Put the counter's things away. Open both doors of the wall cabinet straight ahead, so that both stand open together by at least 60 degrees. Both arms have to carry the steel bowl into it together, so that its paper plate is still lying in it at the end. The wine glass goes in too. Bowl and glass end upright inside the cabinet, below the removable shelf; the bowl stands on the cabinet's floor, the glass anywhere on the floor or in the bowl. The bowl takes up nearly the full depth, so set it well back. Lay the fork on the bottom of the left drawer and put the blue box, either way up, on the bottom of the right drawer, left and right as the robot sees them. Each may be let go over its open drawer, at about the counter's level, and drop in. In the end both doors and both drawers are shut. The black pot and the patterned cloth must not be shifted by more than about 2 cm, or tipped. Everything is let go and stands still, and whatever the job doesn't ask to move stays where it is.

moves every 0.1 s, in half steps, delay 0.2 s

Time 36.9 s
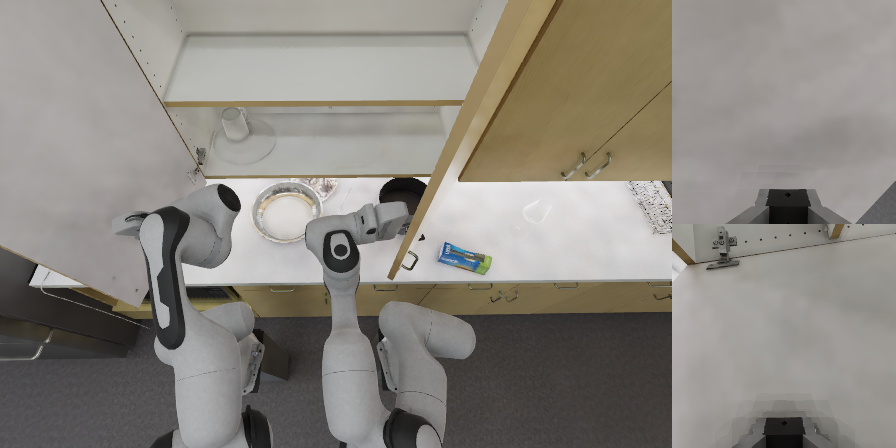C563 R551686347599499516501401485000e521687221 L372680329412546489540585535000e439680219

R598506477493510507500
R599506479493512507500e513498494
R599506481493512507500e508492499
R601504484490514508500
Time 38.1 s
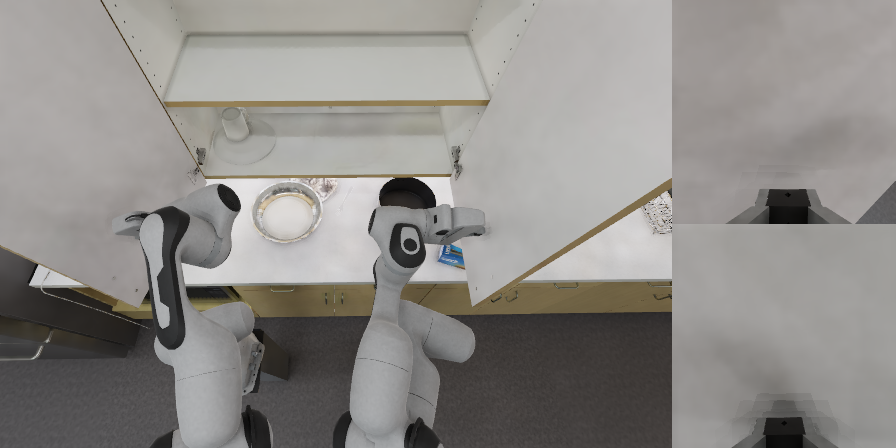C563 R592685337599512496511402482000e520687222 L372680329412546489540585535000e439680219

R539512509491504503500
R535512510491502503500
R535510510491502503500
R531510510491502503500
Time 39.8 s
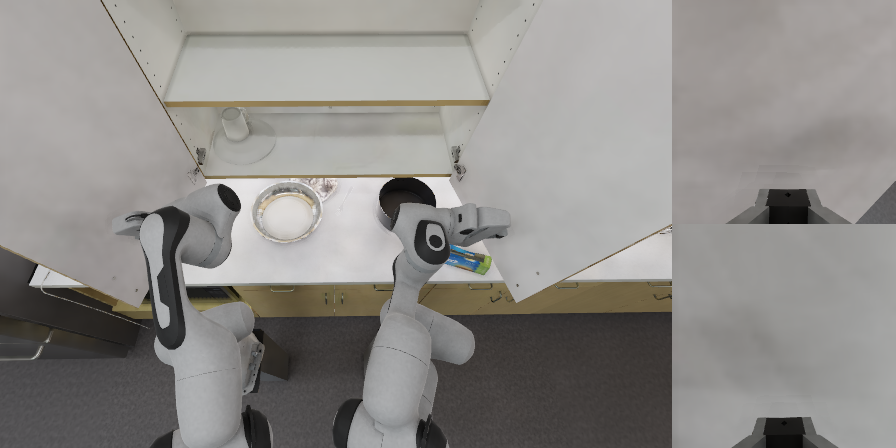C563 R604685336599515492513402484000e520681225 L372680330412546489540585535000e439680219

R503502505
hold
R498494500
R498494500
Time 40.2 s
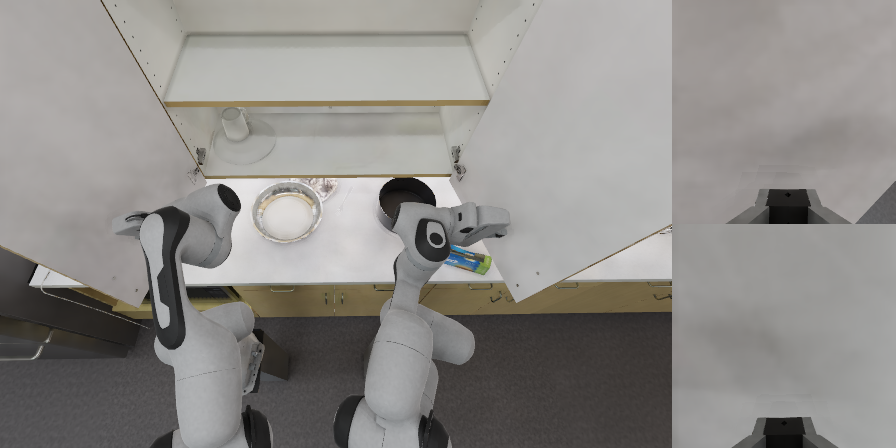C563 R605687337599515492513402486000e521679227 L372680330412546489540585535000e439680219

R498496498
hold
hold
hold
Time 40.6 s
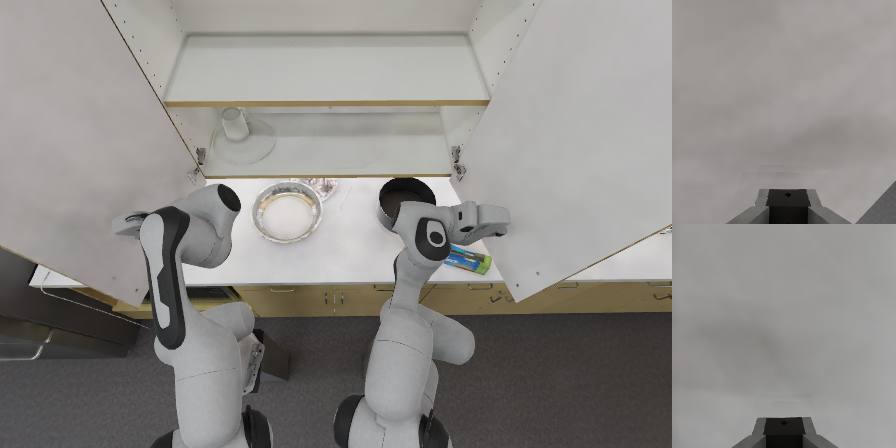C563 R605686338599515492513402486000e521678227 L372680330412546489540585535000e439680219

hold
R490504498502502502500 L505508507500500498500
R480508498503502505500 L512516512499498494500
R456518498508504510500 L526536527499498486500
R433528500512506512500 L538554539498496475500
R413534498514508515500 L548568551496494467500
R403538499516508515500 L553570556497494463500
R409534498514506515500e533496484 L551560556496494465500
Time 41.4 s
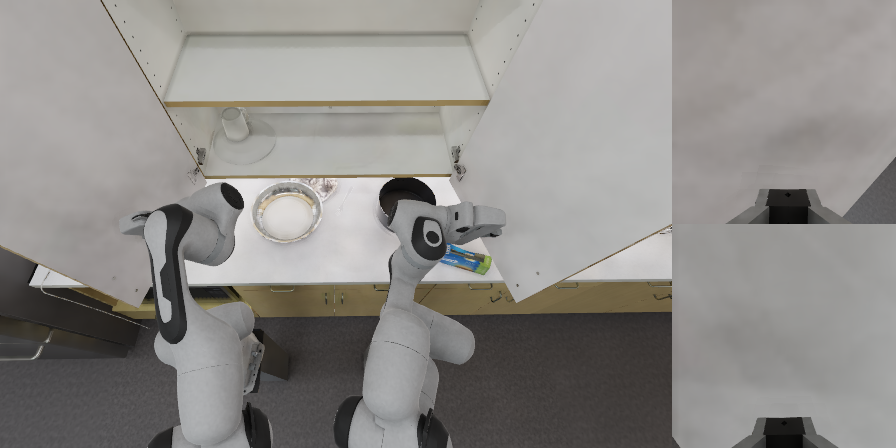C563 R601688338598519491517403482000e521679227 L375685332414550489544583535000e439678221

R409536498515506517500e535492488 L553558556496494465500
R407540497515508517500 L556558559495494462500
R407544499515508519500 L557558557494494464500
R404546501513508519500 L558560561497494463500
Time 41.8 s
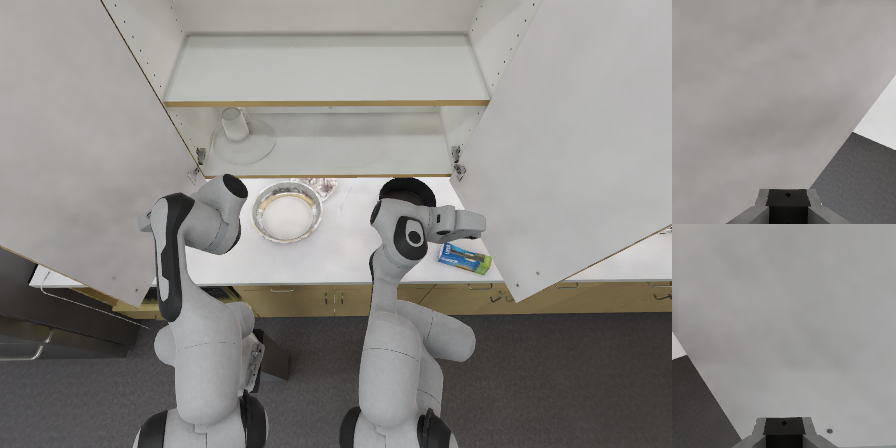C563 R589693338596527491524407474000e524679225 L381695339423562487555576534000e437670227

R402548503515508519500 L560564564497494463500
R400550502515508519500 L561566566497496461500
R423538500510506514500 L548546551497496469500
R423538500510506514500 L548548551499496469500
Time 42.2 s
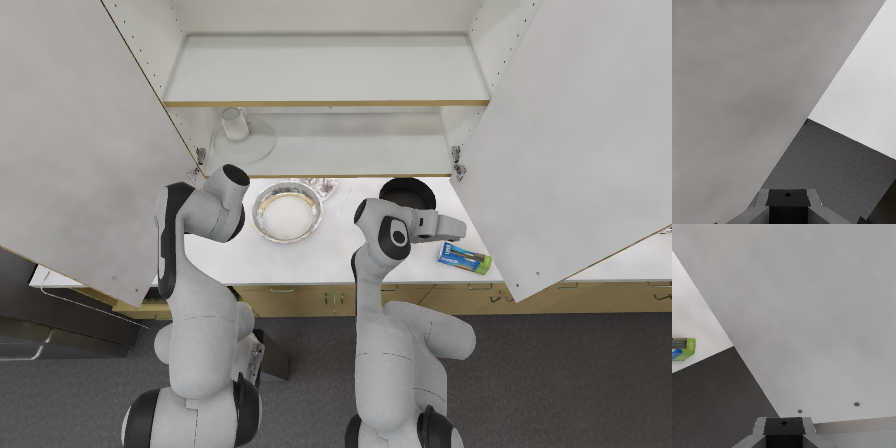C563 R576699339593536491532412465000e526679224 L388705346434573485566567535000e435663235

R419544500511506516500 L552550552500498467500
R406552501513508519500e516472513 L557560557501498462500
R421542500510506514500e516474513 L548546547499498469500
R418544501511506516500 L550550550500498467500
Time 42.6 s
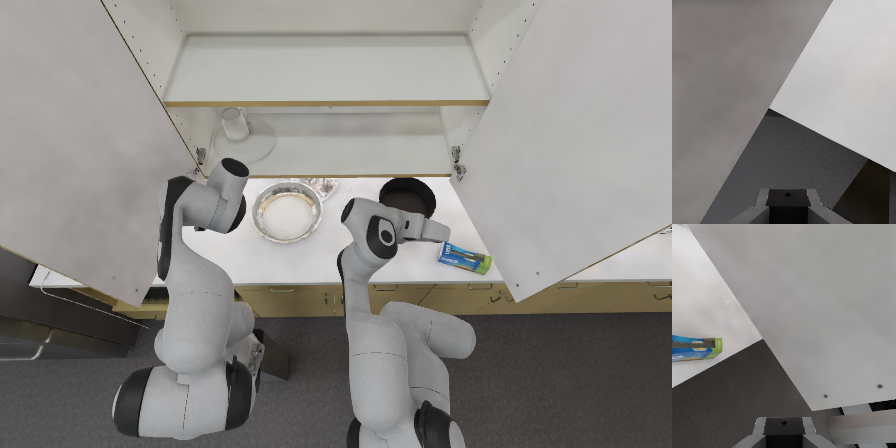C563 R566704340590544493537417459000e526677225 L393714353445582484574557535000e432657242

R416550503511506516500 L552552552502498466500
R406556505515506519500 L557560557503500460500
R422546502510504514500 L546546547502498468500
R422548504512504514500 L544548547502500466500
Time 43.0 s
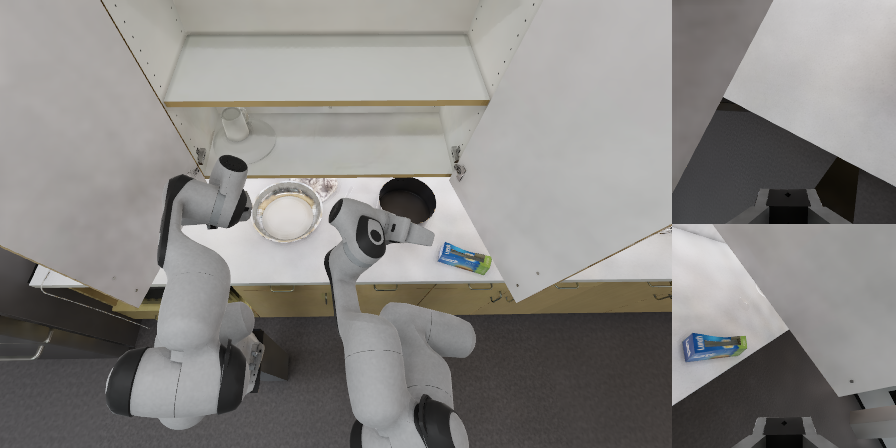C563 R556710342586551495543424452000e527675226 L399722359456589485581546536000e429653249

R419552508513502517500 L546550549504500464500
R410560512517502519500 L551558554505500460500
R427550509511500516500 L541546542504500468500
R426552513513500517500 L539550542504502468500
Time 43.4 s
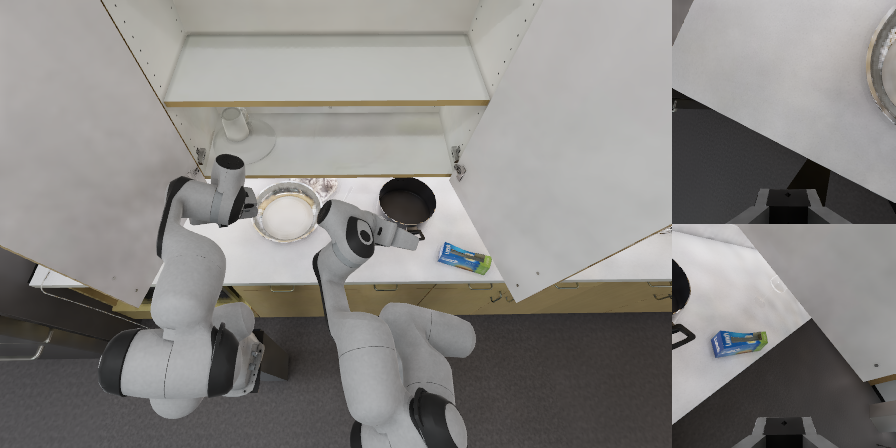C563 R546715344582558498548431446000e527673228 L404730365469594487587534537000e426649255

R422556516515500517500 L541554544506502465500
R413564519517500519500 L544560547509504461500
R429552511512500514500 L534548535506504469500
R430554514513500517500 L530548534506506469500
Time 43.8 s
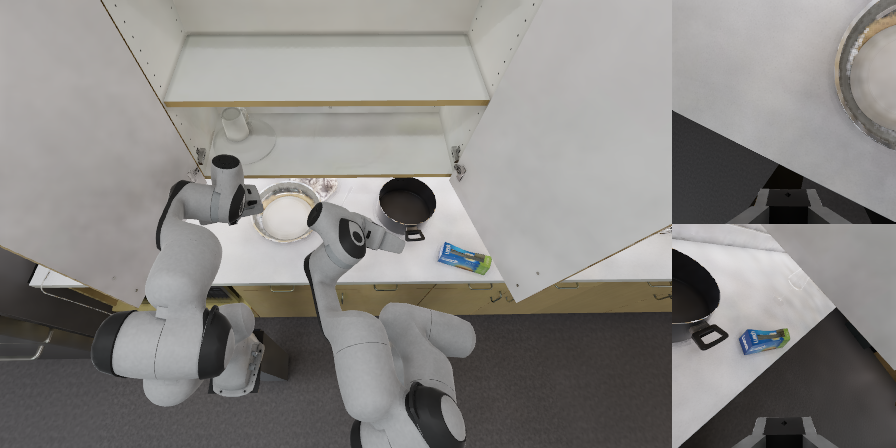C563 R536722347577564504553439441000e526672230 L409737371482598490590520539000e422647262

R427556519515500517500 L532550538510506467500
R418564524517500519500 L535556543513506464500
R434554518512500514500 L529546532509504471500
R433556520511500516500 L525548531511504472500
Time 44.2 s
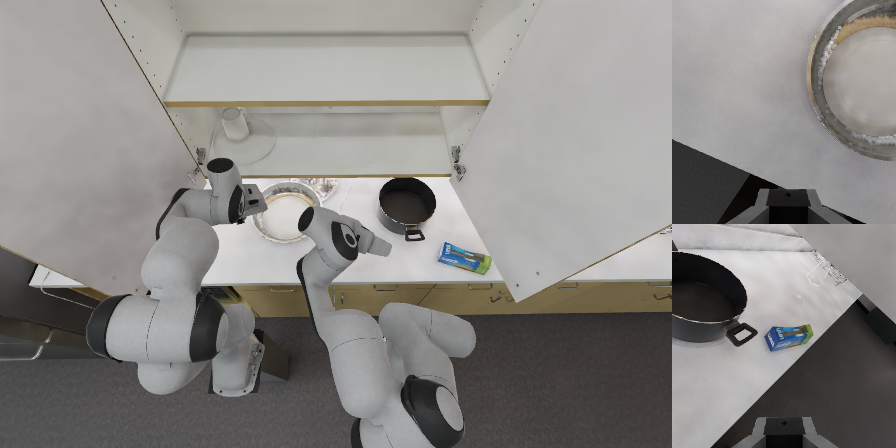C563 R527728350571569511559449437000e526670232 L413745376495600495592506538000e419645269

R433560524515500519500 L524548535514504470500
R424566529516498521500 L524552537518506469500
R437556521513500517500 L519542530513506476500
R437558521513498517540 L515542527514504476540
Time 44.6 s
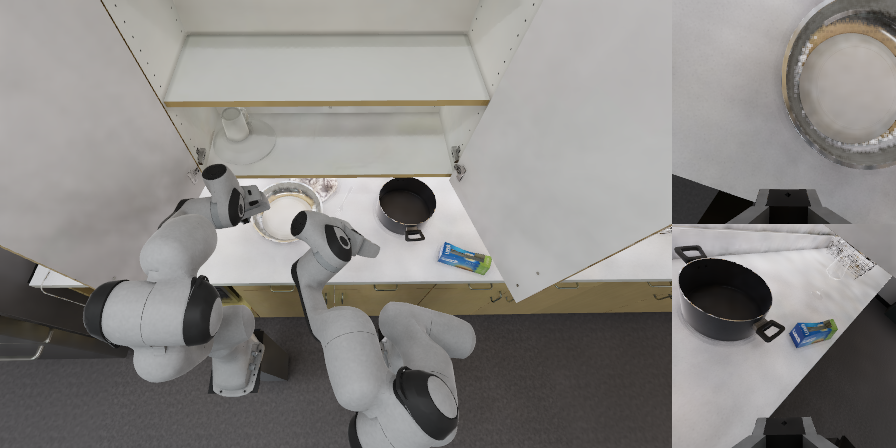C563 R518735354565573518564459434000e524669234 L416752381508600502592492538000e416644275

R432560526515498519540 L515542531516504477540
R425568531516496521540 L514546533521502475540
R443554520511498516526 L510536524515502482526
R443556522511498518510 L506536521517502485511
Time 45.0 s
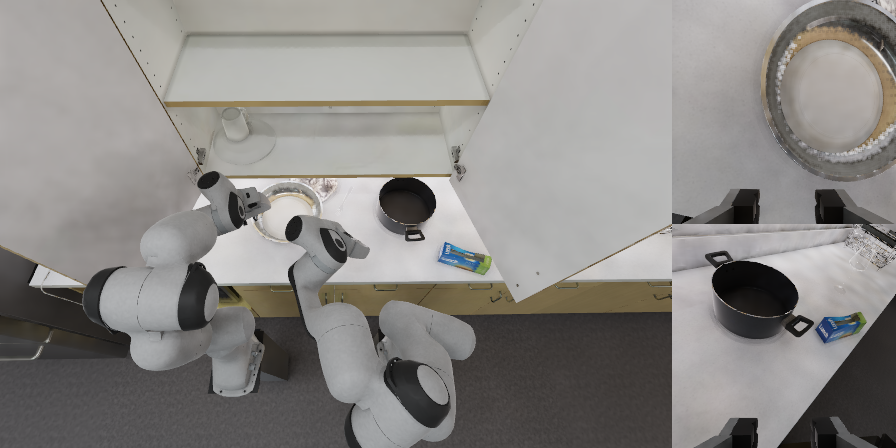C563 R509742359558577527569471433037e521668238 L417758384519598509591479537037e413643281

R438560525513496521505 L504536523521502485506
R436562527513494521500 L504534523523502486500
R433568531515494521500 L500538520524500490500
R433572533516494523500 L496538520524498492500
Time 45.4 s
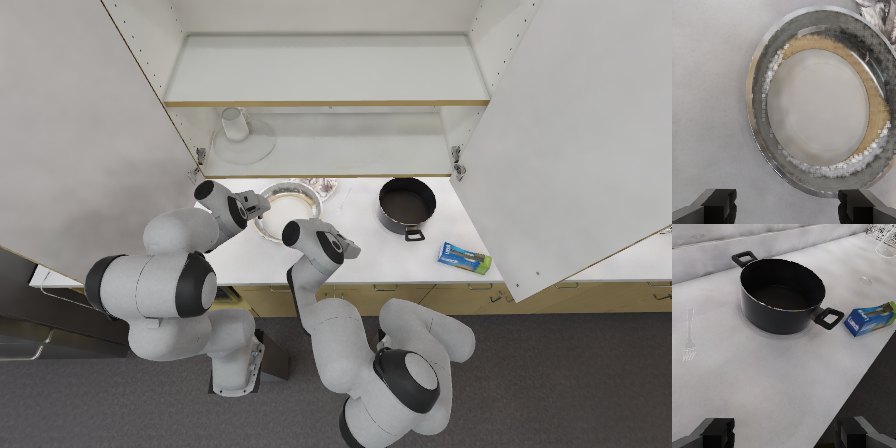C563 R501749364550579535573483434055e518667242 L418763387526595519588469535054e412644287

R444560527511496518500 L497530518519500495500
R444562527511494520500 L493530517519498497500
R441564532512492523500 L490528521523498498500
R437570535516492525500 L487528524524496500500
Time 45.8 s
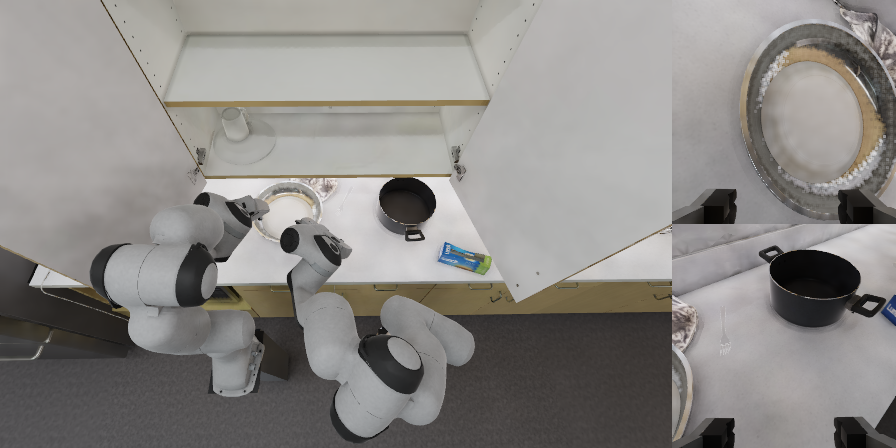C563 R493757370541580544577496436055e512667247 L417768389529591529586462533054e411644292

R438574538516492523500 L485530528524494502500
R442574540516492523500 L480532533522494504500
R444574541516492521500 L477534535522494504500
R450572542515492519500 L474536540519494506500
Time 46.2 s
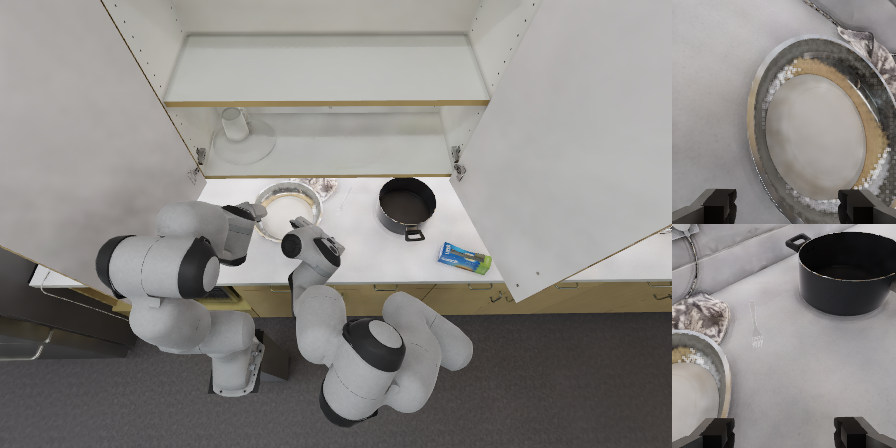C563 R484765376529579554580511441055e506668255 L414772389528587540585458532054e411645297

R456568541513494517500 L472536542517494507500
R465560534512496512500 L474532542513496506500
R474554530510498510500 L476530540511496506500
R479548525509498506500 L479526539509496506500
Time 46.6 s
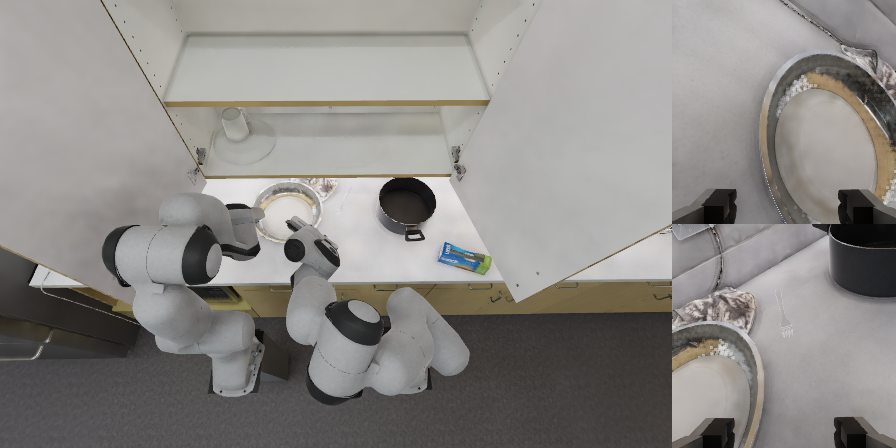C563 R477773382517577561582523447055e498671264 L411776391525584548584456532054e410647304

R482544519509498504500 L483522536507498505500
R485540516508500503500 L486518534507498505500
R490536512508500503500 L488516530508498503500
R492530509 L491510527506498503500
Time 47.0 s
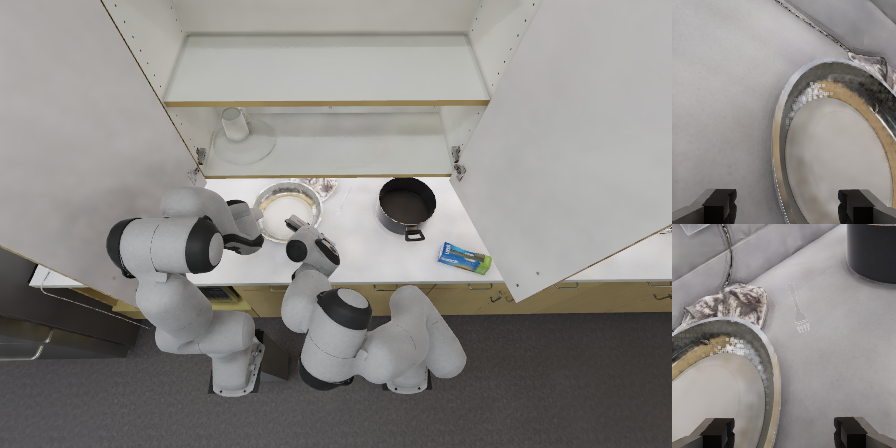C563 R474777386513576564582529450055e494674270 L408779393522583551584457533054e409648309

R495530507 L491510527506500503500
R495530507504502501500 L491510527506500503500
R492532509506500501500 L491510529506500503500
R495532507 L493510527506500501500
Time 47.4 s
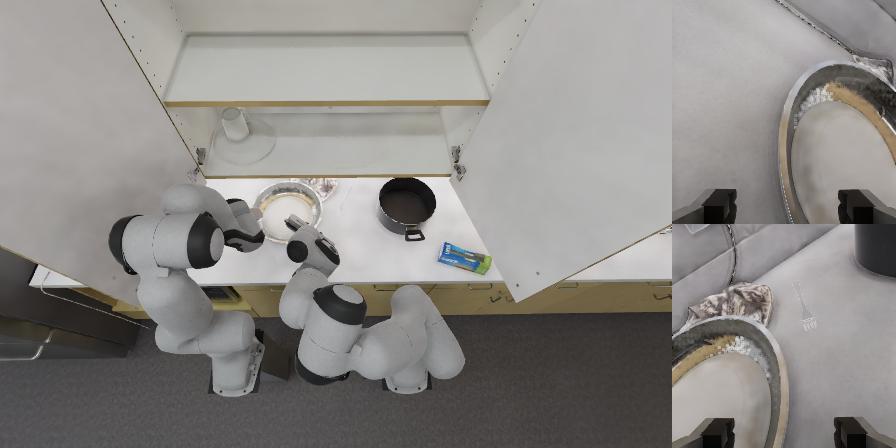C563 R473780389510575566581531451055e492676272 L407781394521583552584458533054e409650312

R497530504 L495508526
R500526502 L498506524
R498522498 L500502522
R498522498 L500500522506500501500
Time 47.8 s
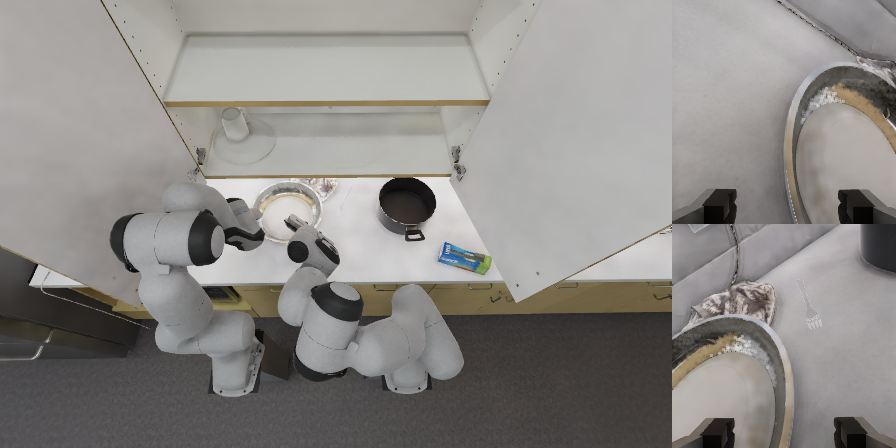C563 R472781390509574567581533452055e491678274 L406783395520583552585458533054e409650313

R499522496 L500500520
R501522496 L501502514
R500518498 L503502507
R500512500 L504502501
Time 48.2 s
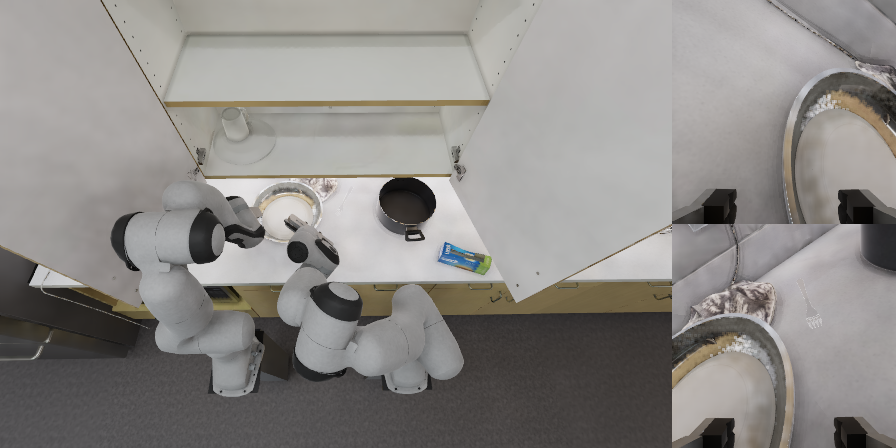C563 R472782390509574567581533452055e490679274 L405782397519582554585458533054e408651315

R500506502 L504500499
L503498496
hold
hold
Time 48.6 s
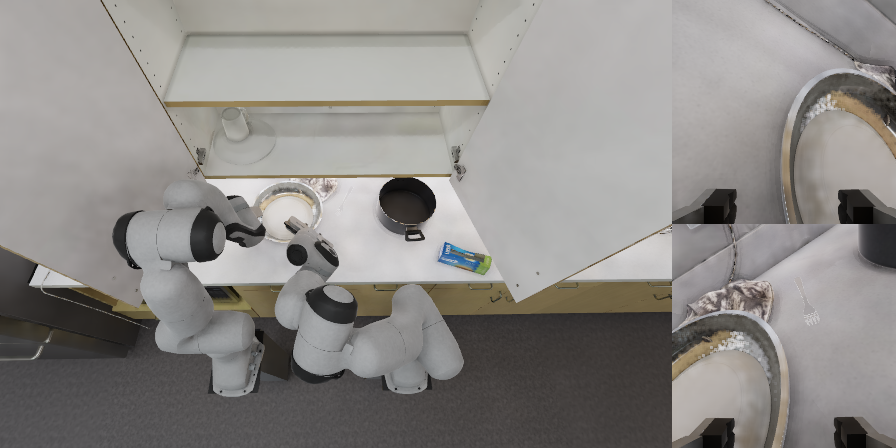C563 R472784390511573568581533452055e488681273 L405783398520582554585458532054e409651316

hold
hold
R500498498
R501498496
R501498496
R501498496
R501498496
R500498498
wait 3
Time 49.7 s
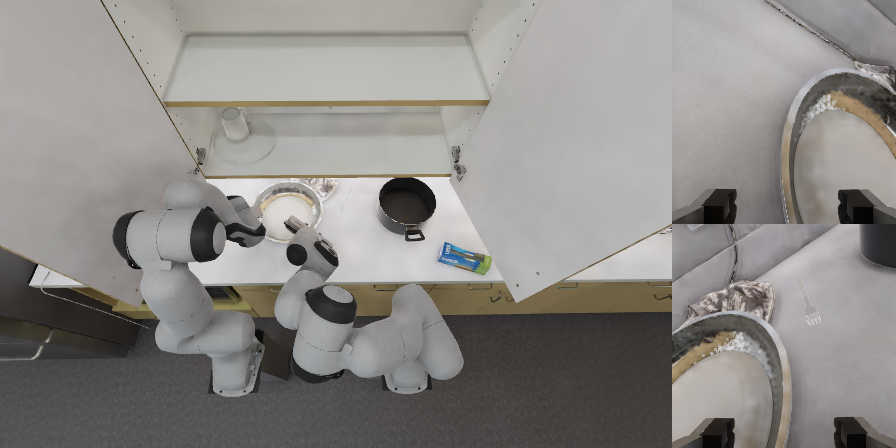C563 R472784390510573568581533452055e488681273 L405783398520582554585458532054e409651316

R504500499
R504500499
R504500499
hold
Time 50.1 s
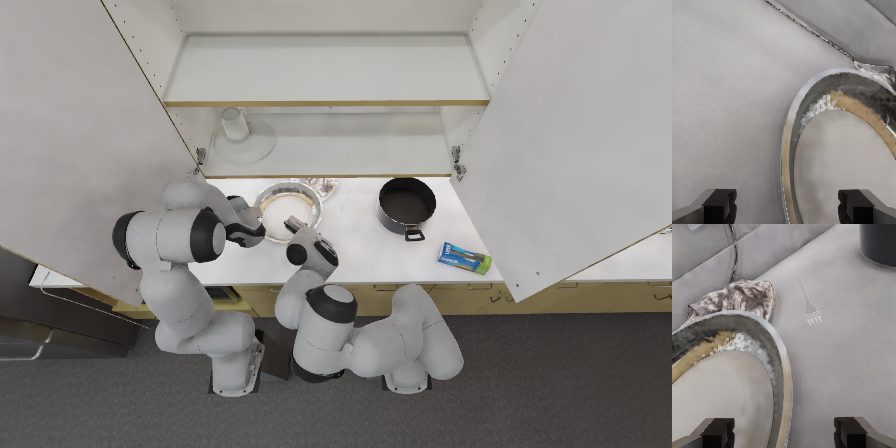C563 R472784390510573568581533452055e489681273 L405783398520582554585458532054e409651315

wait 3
R500502502 L501506506
R499506506500502498500 L502510511500502498500
R500516512 L504520521502504498500
R501526518500506498500 L506532532502508498500
R501538529498508498500 L506546544502510500500
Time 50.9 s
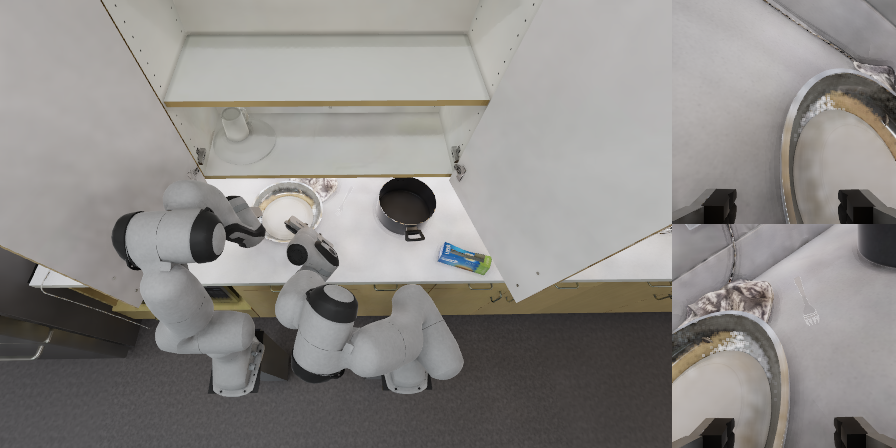C563 R472784390510573567581533451055e489681274 L406783398520581555585458532054e409651315

R498544534500508498500 L505556552502510500500
R496538532500508498500 L502552547500508500500
R494540533502506498500 L502552545
R495540530502506498500 L503550541
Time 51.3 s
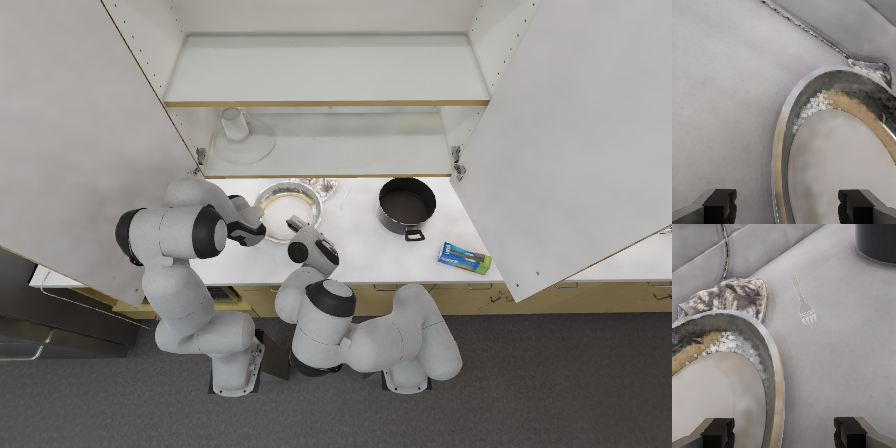C563 R473787391511574566580532450055e488682276 L407785400522580555585457529054e409652318

R493538527 L503544537
R495536528 L504542535
R495534526 L504538531
R493532525 L505536529
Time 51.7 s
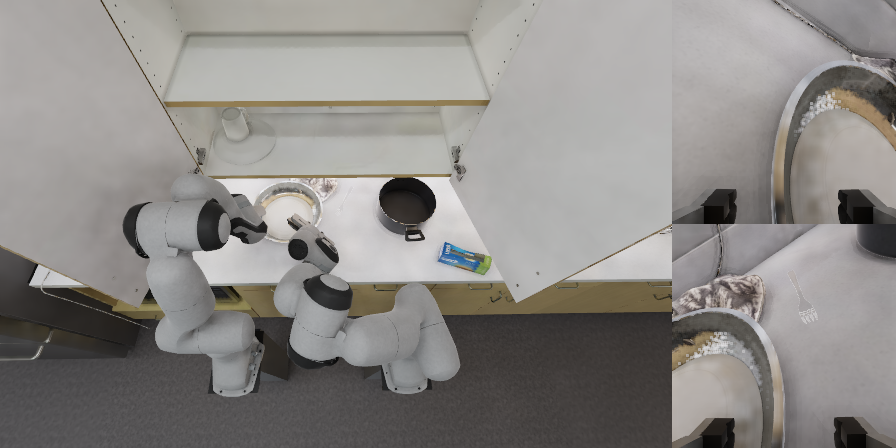C563 R474791395513575565579531448055e486684281 L408790404524581554585456528054e408656324

R494530523 L503534527
R494530521 L503534527
R494528521 L503532527e518526534
R494526519 L502528525e519524530
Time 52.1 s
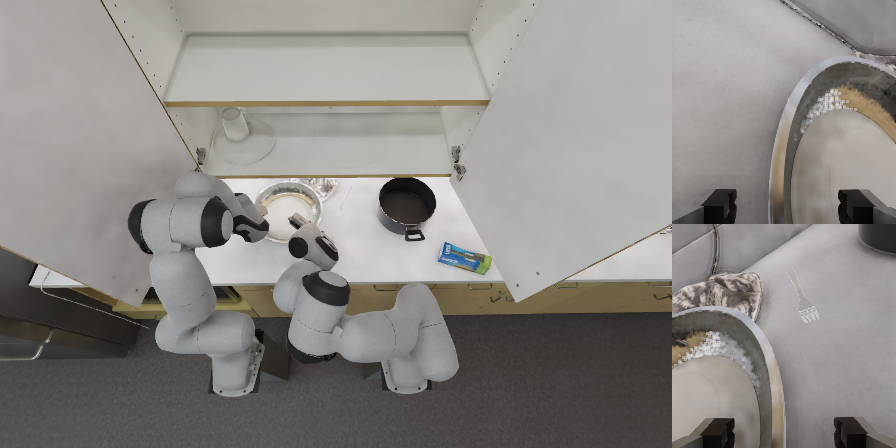C563 R474793397514575565579531447055e485686283 L409793406524581554586456528054e409658327

R493522515 L500526520
R492518513 L501522516
R492516511 L501518516
R492516509 L499516516
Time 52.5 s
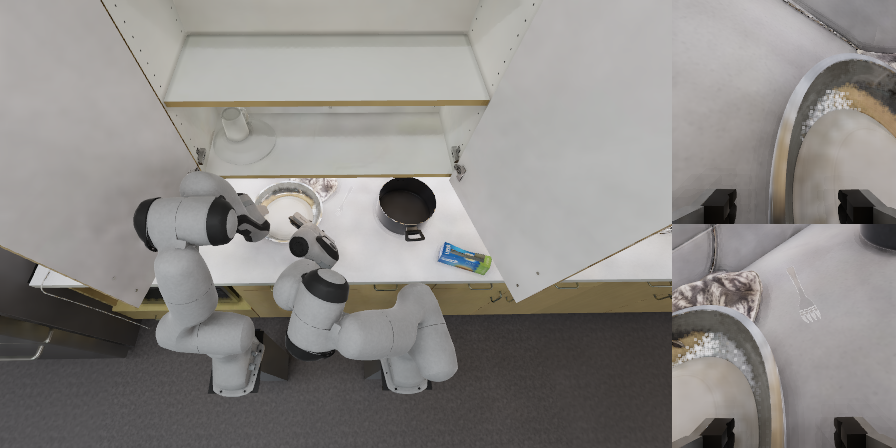C563 R474794399514575565579531447055e484687285 L409794407524581554586457527054e411660329

R492516509 L499516516
R495516507504502501460 L500516512500500500460
R497512508504500499460 L501512508500500500460
R497506506502500498460 L501508504500500500460
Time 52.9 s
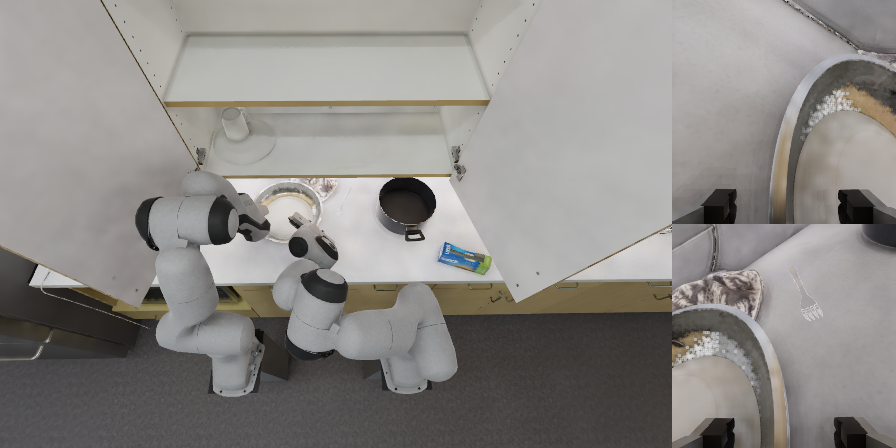C563 R474795399514574565579532447048e483689285 L409795409524580554586457527048e411660330

R500502502502500500481 L502502502500500500481
R500500498500502500493 L500498500502500500495
R503502496498502500493 L500496498502500500495
R503502496498502500493 L500496498502500500495
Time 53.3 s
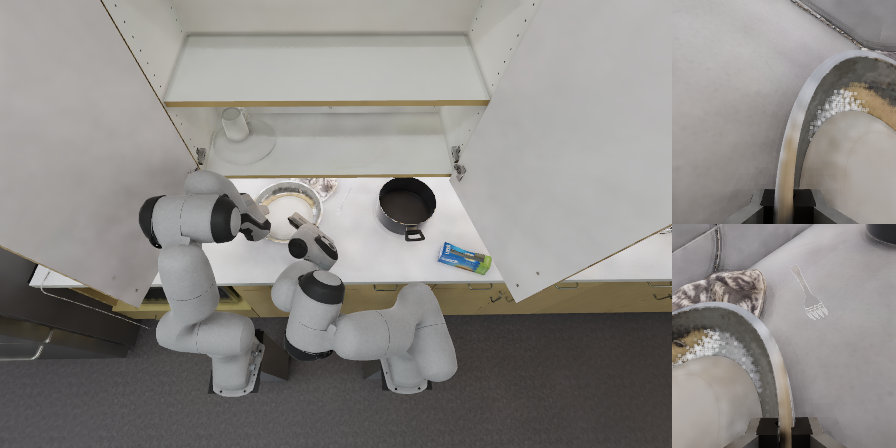C563 R473796400514573567579532448006e482691285 L409797410524581554586457527005e411662332

R501502496
R501502496
R501502496
R501502496
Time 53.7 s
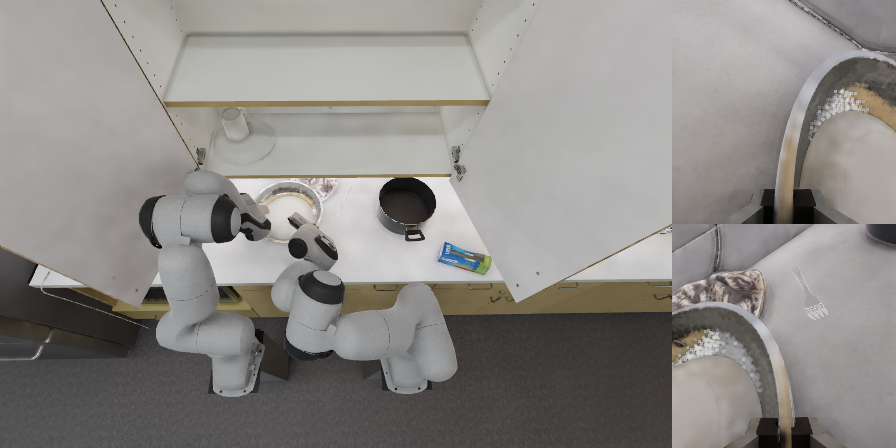C563 R473796400514573567579532448006e482691285 L409797410523581555586457527005e411662332

R503502496
R503502496
R501502496
R501500496
R500500498
R500500498
R500500498
R500500498
R500500498
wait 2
R501490496 L500488498
R501480496 L500478498
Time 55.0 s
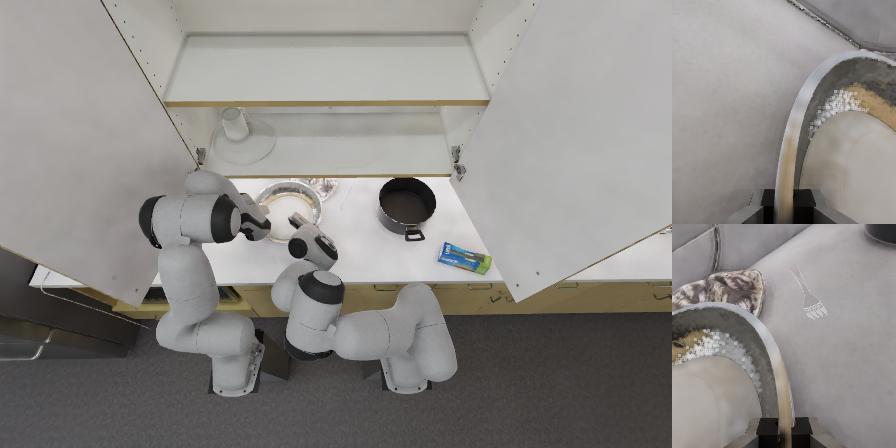C563 R473796400514573567579533448006e482691285 L409797410523580555586457526005e411662332

R501470494 L501468496
R501458494 L501458496
R502444488 L503446492
R504434480 L504438489498502500495
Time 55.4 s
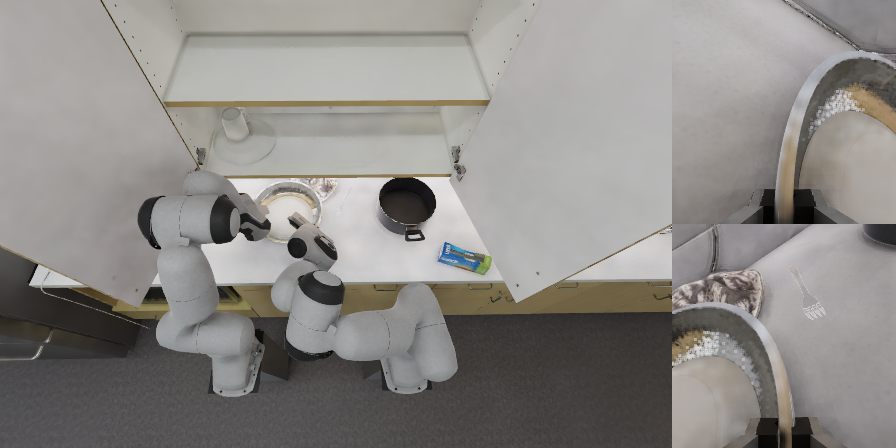C563 R473796400515573566579532447006e483691284 L409796409523580555586457526005e411661330

R507428471500500500493 L509432483
R513424464498502500493 L514428478496504499495
R516420454498504502493 L519424473496506499495
R518418446498506502493 L522422467496508501495
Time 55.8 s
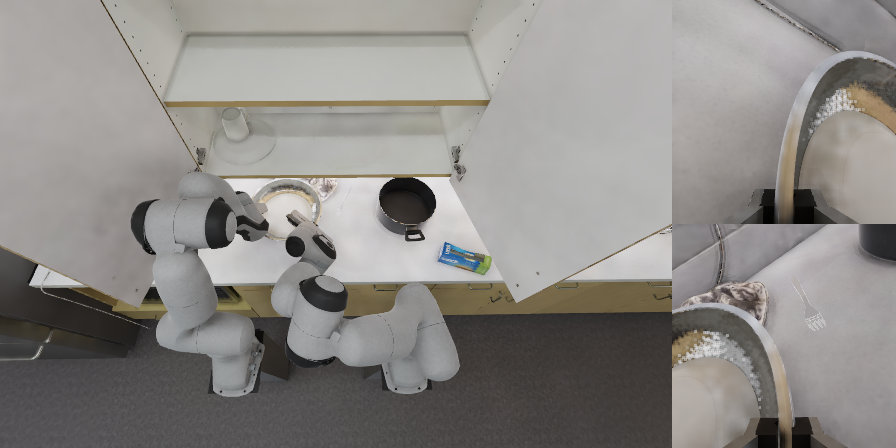C563 R473789399516573567578532446007e484687280 L409789408524579556587456525005e411657325

R520418436497508504493 L523420463496510501495
R519420428497510504493 L526420460498512502495
R519422420497512504493 L526420456498514502495
R518424414499514504493 L527420454498516502495
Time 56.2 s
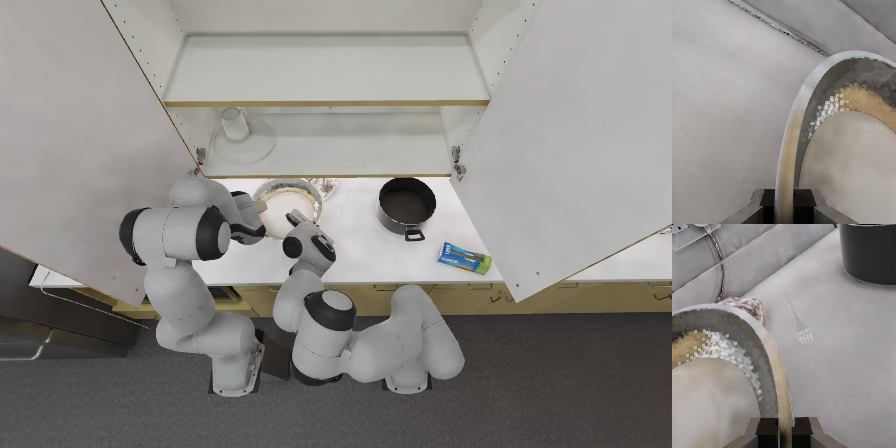C563 R475779393520572566576531443006e489682269 L411780405527580554587456521005e411652316

R517424408499516504493 L527420452498518502495
R517424404499516504493 L530418448500518502495
R520424402499516504493 L532416447500518500495
R522424400502518502493 L537412444500520500496
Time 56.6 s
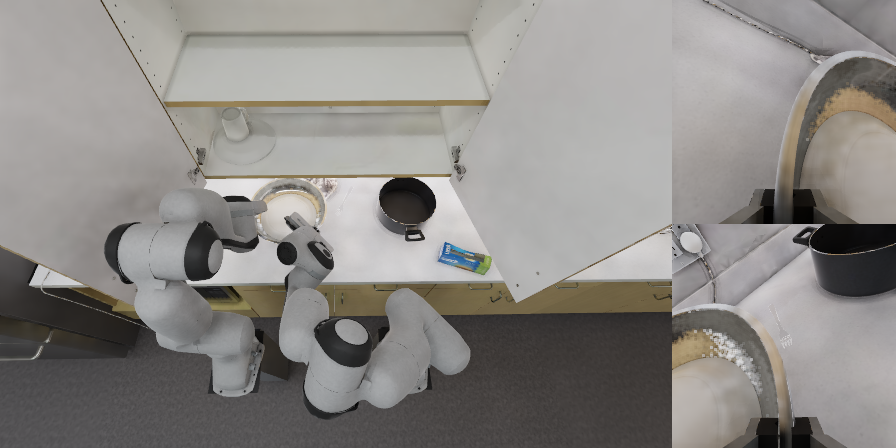C563 R476769381525573564571531437006e497678254 L414770399531581551589457515005e410647303

R526422401502518502493 L539408442500520500496
R528422401504516501493 L539406440502518500496
R531418406504514501493 L542402436502516500496
R535418409504512501493 L540400434502512500496
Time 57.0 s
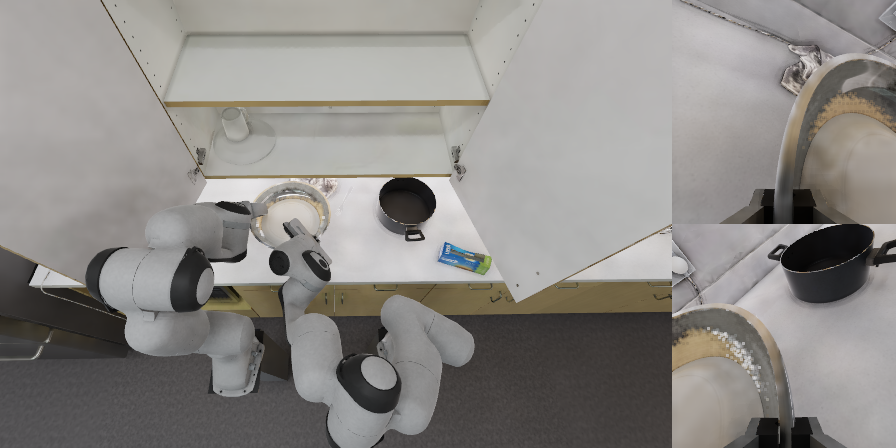C563 R478758366530574560564531429006e509678237 L418761391536581546590457505005e410644287

R540414416502506500494e603544403 L541394432502508500496
R543412422e603548413 L539392430
R550410436502494500494 L539386428504496503496
R556410447500488500494 L538384426504490503496
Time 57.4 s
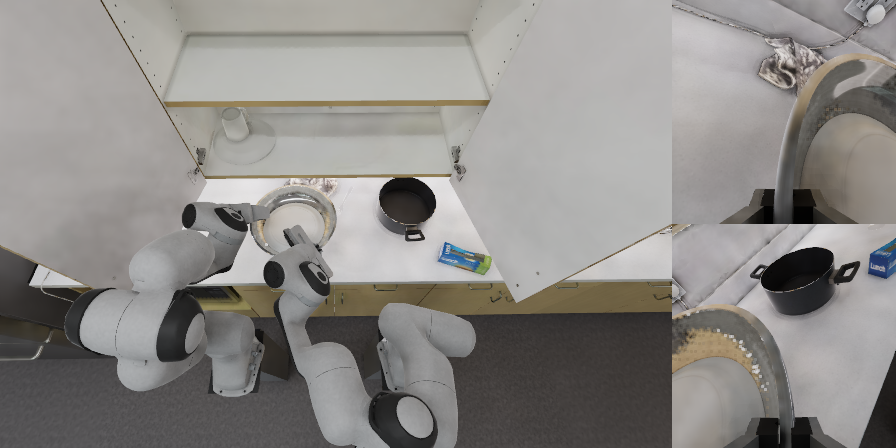C563 R480748354534574558558532425006e522681225 L423751383540581543590456499005e409644269

R563408465500480498494 L538382426504482503496
R569408478499474496494 L538382426505476505496
R574408497499466496494 L539382430505468505495
R577412512497462495494 L541382432505464507495
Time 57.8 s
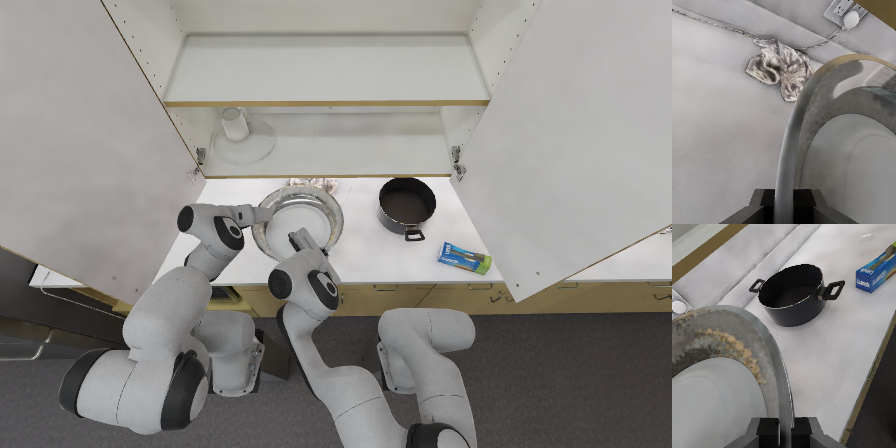C563 R487732344532573560558534427006e538688214 L429736372540581543589455501005e414654242

R580416531497458495494 L543386443505460507495
R580420543497456493494 L545388451505458507495
R576428561499456494494 L548396468505458507495
R576436573499458494494 L552398485505460507496
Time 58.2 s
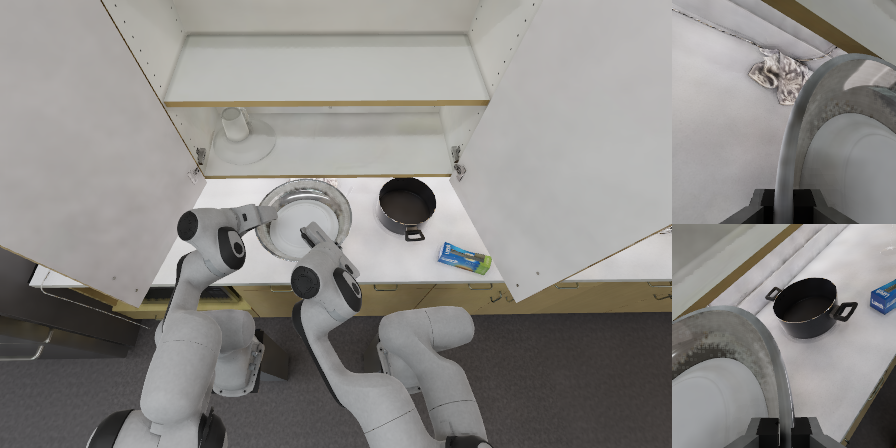C563 R497717344523574564569534436006e549691210 L436721363534581548588455514005e421670221

R571454580499464494494 L551408509505464507496
R565470581497472493494 L548422525503470509496
R555486577497478493494 L543436534503476509496
R540500562495484493494 L529454532501482508496
